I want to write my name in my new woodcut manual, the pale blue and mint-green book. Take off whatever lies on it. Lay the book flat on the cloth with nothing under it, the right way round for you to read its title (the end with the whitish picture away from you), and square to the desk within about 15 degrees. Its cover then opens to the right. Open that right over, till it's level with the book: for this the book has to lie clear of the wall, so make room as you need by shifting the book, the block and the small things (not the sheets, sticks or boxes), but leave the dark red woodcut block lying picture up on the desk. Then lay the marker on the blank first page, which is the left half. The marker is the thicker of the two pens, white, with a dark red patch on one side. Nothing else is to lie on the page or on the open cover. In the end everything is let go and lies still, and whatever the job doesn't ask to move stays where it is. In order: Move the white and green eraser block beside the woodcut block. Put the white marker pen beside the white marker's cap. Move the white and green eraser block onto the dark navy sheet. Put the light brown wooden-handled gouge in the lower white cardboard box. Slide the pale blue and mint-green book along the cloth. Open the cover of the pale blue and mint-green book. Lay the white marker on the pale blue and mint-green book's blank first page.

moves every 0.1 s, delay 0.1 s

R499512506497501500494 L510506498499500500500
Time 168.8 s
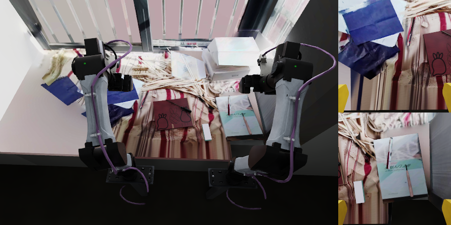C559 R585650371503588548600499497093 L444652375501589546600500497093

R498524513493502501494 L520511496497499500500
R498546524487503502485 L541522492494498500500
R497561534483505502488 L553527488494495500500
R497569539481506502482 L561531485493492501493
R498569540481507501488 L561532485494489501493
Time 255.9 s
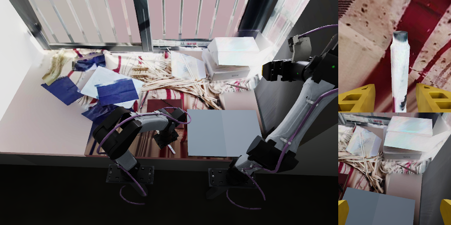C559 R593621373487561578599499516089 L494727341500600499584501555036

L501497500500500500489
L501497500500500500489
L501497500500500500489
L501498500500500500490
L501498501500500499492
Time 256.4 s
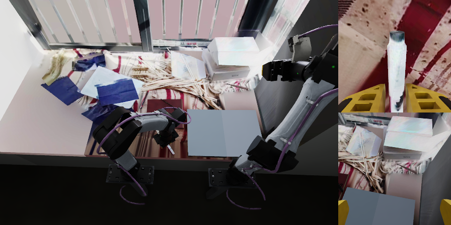C559 R593621373487561578599499516089 L494727341500600499584501555015

L502498501501500499493
L502498501501500499495
L502498501501500499495
L502498501501500499504
L502498501
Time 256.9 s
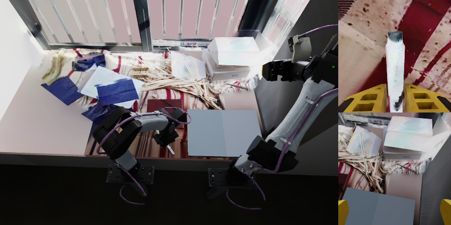C559 R593621373488561578599499516089 L494727341500600499584501555014

L501498501
L501498501
L501498501
L502498501
L502498501
L502498501
L501498501
L501498501
L501498501
L501498501
L501499501
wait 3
L501485501
L501472501
L501459501
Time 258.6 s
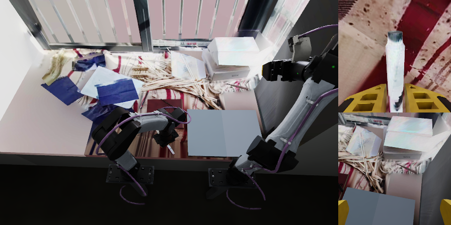C559 R593621373488561578599499516089 L494725341500600500584500555014

L499454499
L508462499497500503500
L519470501496500504500
L543486507496500505500
L560501512496499506500
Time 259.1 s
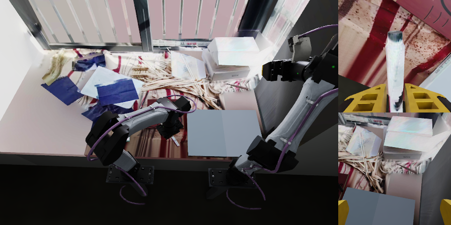C559 R593621373488561578599499516089 L501708346504600503584495553014

L571510516496497505500
L574511519497496504500
L573509520498495503500
L571509519498496504500
L552520512498496505500
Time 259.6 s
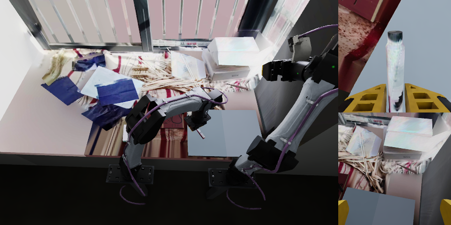C559 R593621373488561578599499516089 L533708356503600501585496552014

L534531506497496506500
L509538498496496507500
L501539497497497506500
L499535498498498504500
L499536498499498503500
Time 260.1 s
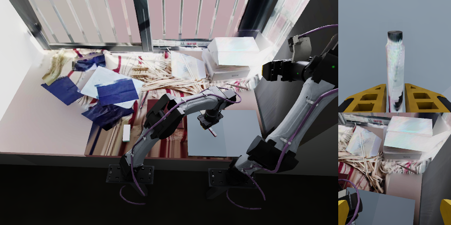C559 R593621373488561578599499516089 L545714359501600500584499553014

L500533498499498503500
L500528498499498503500
L500522499499498502519
L500520498499499502519
L499520497499499503513
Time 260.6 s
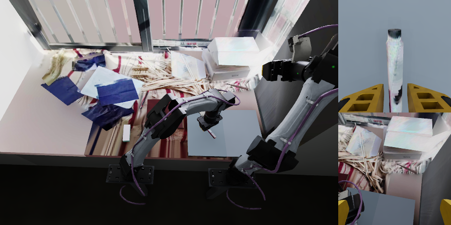C559 R593621373488561578599499516089 L545718359501600500584499554025

L498520497499499503500
L498520497499499503500
L498520497498499503500
L498503497498499503500
L498487497498499503500
L489469498498499503500
L479456499499499503500
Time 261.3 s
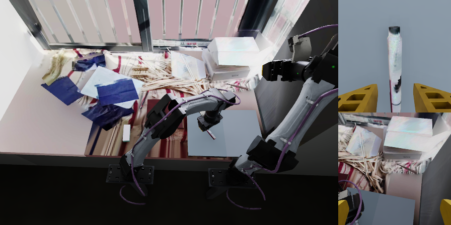C559 R593621373488561578599499516089 L545716359501600500584499554032

L457453498498499503500
L442450501
L441460503
L448475500498500504500
L469494496497502505500
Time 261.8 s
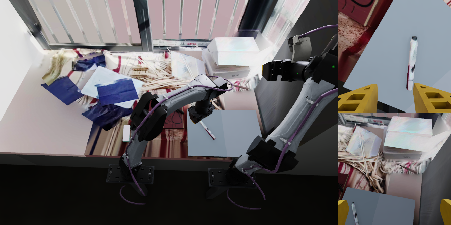C559 R593621373488561578599499516089 L531696360503600502583496556032

L483505495497503505500
L490508496497502504500
L492507497498501503500
L492506497498501503500
L492506498498501503500
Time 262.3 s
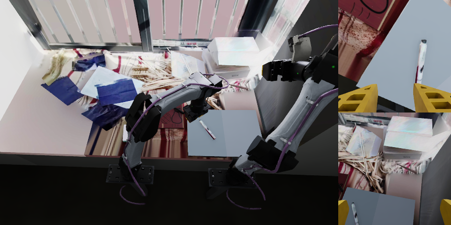C559 R593621373488561578599499516089 L527694360501600501584498555032

L493506498498500503500
L493506498498500503500
L493506498498500503500
L493506498498500503500
L493506498498500503500
L493506498498500503500
L494505499
L496504499
L498503500
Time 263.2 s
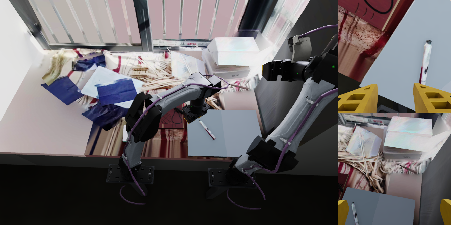C559 R593621373488561578599499516089 L526695359500600499584501555032

L499503500
L499503500
L499503500
L499503500
L499503500
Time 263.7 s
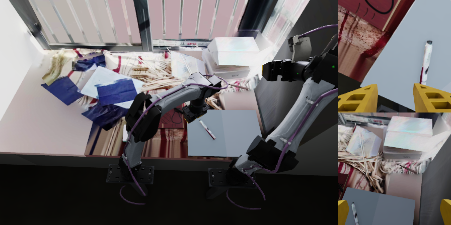C559 R593621373488561578599499516089 L526695359499600499584501555032

L499502500
L499502500
L499502500
L499502500
hold
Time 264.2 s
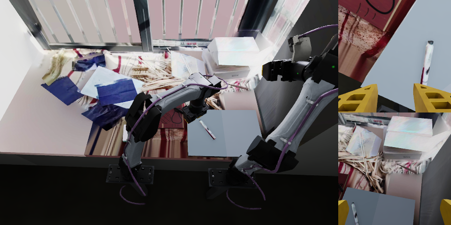C559 R593621373488561578599499516089 L525695359499600499584501555032

hold
hold
hold
hold
hold
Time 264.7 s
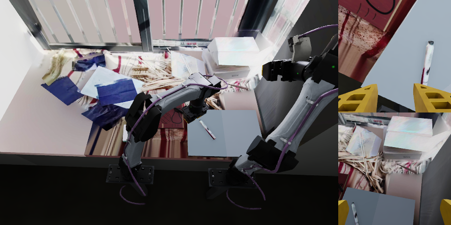C559 R593621373488561578599499516089 L525696359499600499584502555032

done
